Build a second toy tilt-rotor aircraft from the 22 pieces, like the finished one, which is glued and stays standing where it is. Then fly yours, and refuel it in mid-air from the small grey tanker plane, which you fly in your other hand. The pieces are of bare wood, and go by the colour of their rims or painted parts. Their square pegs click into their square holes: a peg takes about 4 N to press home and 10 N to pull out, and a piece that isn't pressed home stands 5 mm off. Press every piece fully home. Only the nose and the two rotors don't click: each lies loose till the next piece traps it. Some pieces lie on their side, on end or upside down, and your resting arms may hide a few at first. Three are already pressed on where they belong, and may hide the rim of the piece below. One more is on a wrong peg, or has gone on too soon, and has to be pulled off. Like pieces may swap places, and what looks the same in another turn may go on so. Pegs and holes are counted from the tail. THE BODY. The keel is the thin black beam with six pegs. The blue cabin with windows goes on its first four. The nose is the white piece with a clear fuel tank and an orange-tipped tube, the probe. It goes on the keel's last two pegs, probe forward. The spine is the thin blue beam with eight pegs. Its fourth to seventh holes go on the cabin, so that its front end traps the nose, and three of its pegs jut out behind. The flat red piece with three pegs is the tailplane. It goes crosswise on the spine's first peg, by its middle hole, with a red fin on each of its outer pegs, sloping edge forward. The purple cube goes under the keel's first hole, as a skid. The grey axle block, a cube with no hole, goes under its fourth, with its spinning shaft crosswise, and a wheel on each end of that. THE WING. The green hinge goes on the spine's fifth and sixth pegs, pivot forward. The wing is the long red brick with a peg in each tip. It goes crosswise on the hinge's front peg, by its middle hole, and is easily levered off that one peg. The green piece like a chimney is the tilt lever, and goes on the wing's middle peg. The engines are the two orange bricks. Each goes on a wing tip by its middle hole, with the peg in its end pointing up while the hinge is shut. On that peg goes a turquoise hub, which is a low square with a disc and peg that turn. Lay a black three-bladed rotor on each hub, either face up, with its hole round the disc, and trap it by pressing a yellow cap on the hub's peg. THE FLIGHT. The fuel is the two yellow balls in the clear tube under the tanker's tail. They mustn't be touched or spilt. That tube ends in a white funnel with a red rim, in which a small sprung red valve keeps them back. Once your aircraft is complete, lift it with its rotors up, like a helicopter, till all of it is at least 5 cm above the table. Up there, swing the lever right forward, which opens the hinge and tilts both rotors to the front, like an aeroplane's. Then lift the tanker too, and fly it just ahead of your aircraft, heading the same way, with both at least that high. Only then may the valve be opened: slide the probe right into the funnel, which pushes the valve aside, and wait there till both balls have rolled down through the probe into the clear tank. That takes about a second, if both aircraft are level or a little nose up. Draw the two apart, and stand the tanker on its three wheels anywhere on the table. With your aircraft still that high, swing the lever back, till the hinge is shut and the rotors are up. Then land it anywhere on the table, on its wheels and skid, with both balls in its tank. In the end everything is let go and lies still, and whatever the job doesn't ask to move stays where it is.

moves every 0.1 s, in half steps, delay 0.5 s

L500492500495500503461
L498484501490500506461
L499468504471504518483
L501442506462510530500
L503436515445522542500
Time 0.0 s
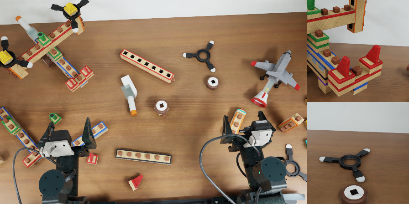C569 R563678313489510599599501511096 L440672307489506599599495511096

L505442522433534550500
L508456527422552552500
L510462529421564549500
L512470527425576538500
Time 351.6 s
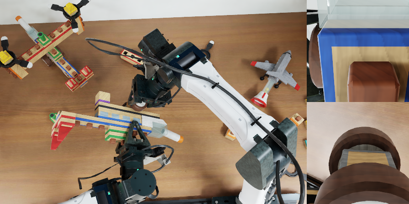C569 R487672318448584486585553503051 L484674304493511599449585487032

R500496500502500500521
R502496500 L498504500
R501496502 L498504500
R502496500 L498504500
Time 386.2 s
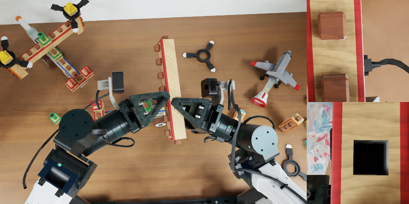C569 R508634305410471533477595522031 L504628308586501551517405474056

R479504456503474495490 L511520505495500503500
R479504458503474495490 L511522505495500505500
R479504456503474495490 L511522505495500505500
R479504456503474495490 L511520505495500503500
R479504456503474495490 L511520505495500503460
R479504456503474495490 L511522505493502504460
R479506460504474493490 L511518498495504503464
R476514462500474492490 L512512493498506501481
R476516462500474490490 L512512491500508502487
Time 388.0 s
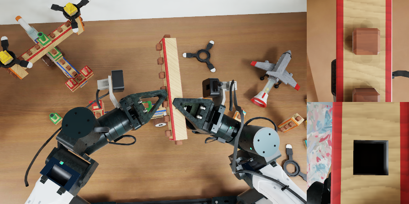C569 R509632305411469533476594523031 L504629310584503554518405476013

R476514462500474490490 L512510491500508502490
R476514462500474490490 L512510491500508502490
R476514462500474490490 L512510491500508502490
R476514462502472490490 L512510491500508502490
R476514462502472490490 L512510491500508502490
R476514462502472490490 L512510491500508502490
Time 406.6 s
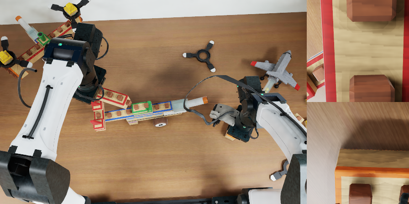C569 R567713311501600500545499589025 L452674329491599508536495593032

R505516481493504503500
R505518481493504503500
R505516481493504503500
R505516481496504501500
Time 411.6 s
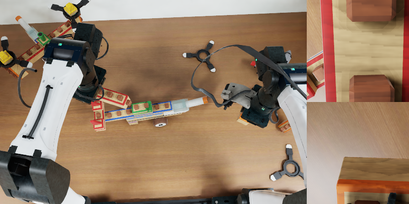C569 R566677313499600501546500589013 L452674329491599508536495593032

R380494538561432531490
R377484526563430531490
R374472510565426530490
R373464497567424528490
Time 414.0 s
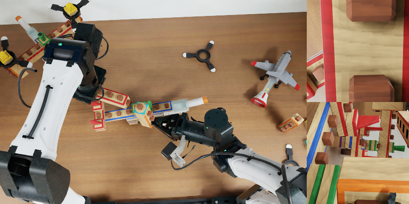C569 R498681309407520532481402507013 L452674329491599508536495593032

R484448517515502508490
R483448519515502508490
R489456514511502507490
R494470509507502504490
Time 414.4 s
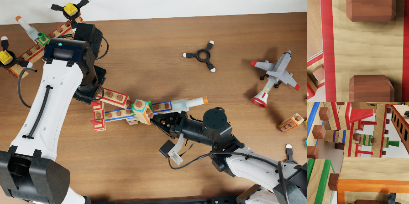C569 R498681311408519534482402506013 L452674329491599508536495593032

R497482503
R498490501
hold
hold
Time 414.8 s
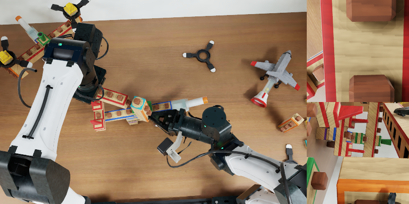C569 R496677313408516535484401502013 L452674329491599508536495593032

hold
hold
hold
hold
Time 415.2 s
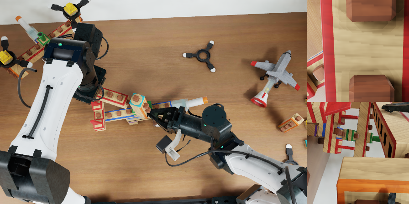C569 R495675313408515536485401501013 L452674329491599508536495593032

R498490500501500502490
R496480501503498503490
R491484502
R489492504498498500490
R487508501495498497490
R489516504493500496490
R493514504495502497490
R496516507495504497490
R499512506
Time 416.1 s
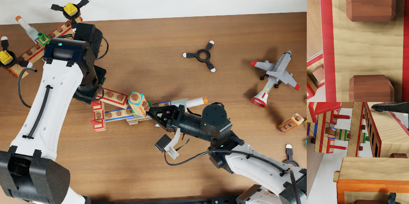C569 R494672313408513536486401499013 L452674329491599508536495593032

R499512506
R499512504
R499512504
R499512504
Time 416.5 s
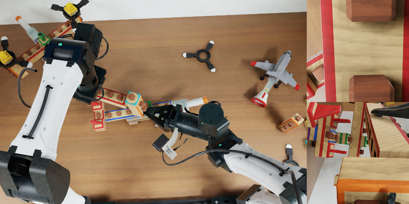C569 R493672313407514535485401500013 L452674329491599508536495593032

R500512502
R500508502
hold
hold
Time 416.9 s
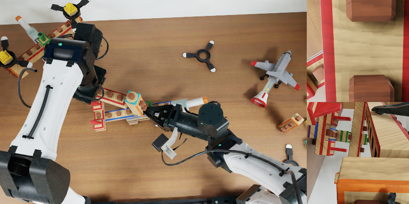C569 R493672314408514536485401500013 L452674329491599508536495593032

hold
hold
L504500499
L511500498500502500490
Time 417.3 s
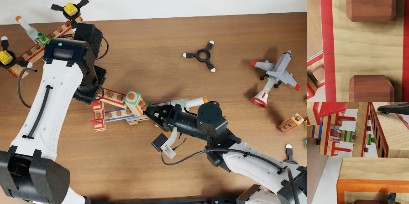C569 R493673314408516536484401501013 L452674329491599508536495593032

L515500499500504500490
L515500497500504500490
L519500498500506500490
L521500497500508500490
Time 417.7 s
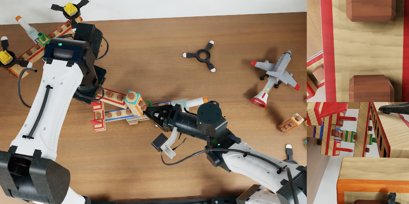C569 R493673314408516536484401502013 L452674329491599508536495593032

L517500498
L515500497
L513500499
L511500498
L511500498
L511500498
L509500498
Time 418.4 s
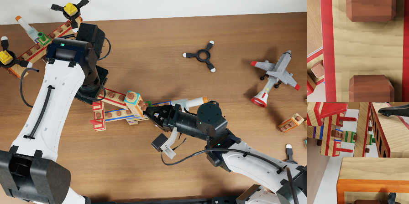C569 R493673314408516536484401502013 L453674329491599508538495593032

L506500499
L506500499
L504500499
L504500499
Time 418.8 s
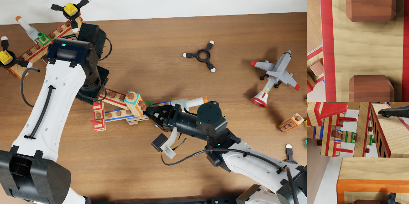C569 R493673314408516536484401502013 L454674329491599508538495592032

L504500499
L504500499
L504500499
hold
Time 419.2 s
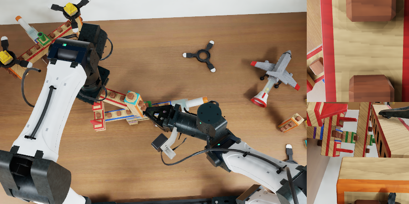C569 R493673314408516536484401502013 L454674329491599509539495592032

hold
R495508495498498500490 L504500499
R490518491497498497490 L509500498500502500490
R485518492496500499490 L523500491497504493490
R485518494 L537502484495508486490
R486514497496502499490 L551502477491508477490
R490508500498504500490 L565504468486510470490
R492492500500504500490 L572504466485510466490
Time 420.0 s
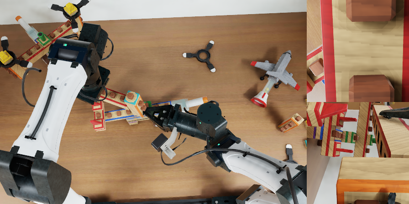C569 R492674314408516536484401502013 L454674330489599509539495592032

R494476501504504501490 L577504463484510463490
R498504508499504496490 L574504464484510463490
R503534515492504490490 L571504467485510466490
R496542501492498492490 L569502469487512468490
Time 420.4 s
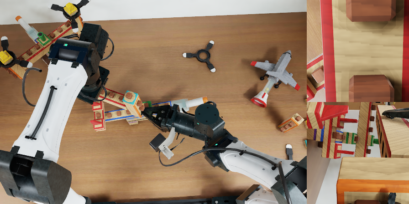C569 R491674314408515536485401503013 L453673330487599510539496592032

R487546487493494496490 L568502471487514468490
R487514487500500500490 L569500469487514466490
R487482485507504504490 L571500469488516464490
R496494499502508499490 L573500468488516464490
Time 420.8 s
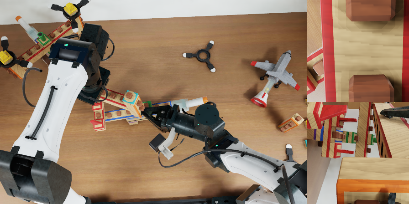C569 R491674314408515537485401504013 L454674329489599508538496592032

R505508515497510493490 L573500468488514464490
R504508511499504494490 L562502471489508467490
R503508505499500496490 L551502477489506469490
R503504505 L530502486495502478490
